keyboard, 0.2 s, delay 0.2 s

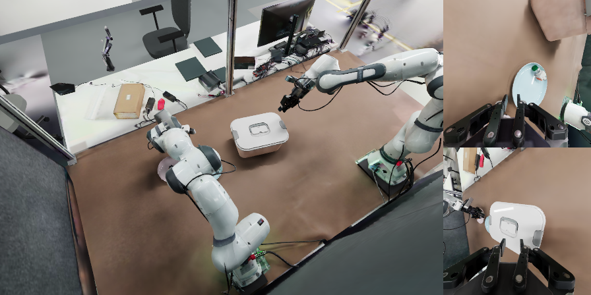R 351 960 833, -50 84 -22, 76 55 34, 36. L -176 1189 647, 45 83 -32, 68 -55 -49, 23. Camera 1243, 0 86 52, 100 0 0

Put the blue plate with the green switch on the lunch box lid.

L> d4 f7 s3
